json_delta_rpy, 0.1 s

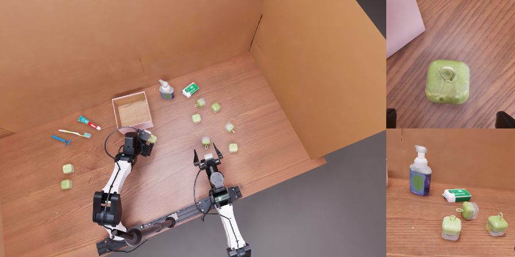R 242 -269 196, 99 -8 -7, -7 -98 18, 91. L 411 -9 95, 40 -45 -80, -74 -67 1, 68. Camera 3 -113 1429, 28 -11 -95, -37 -93 0

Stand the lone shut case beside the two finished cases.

{"left": {"position": {"x": 0.0, "y": -0.2, "z": -0.5}, "rotation": {"roll": -0.1, "pitch": -0.2, "yaw": 0.1}, "grip": 0.74}}
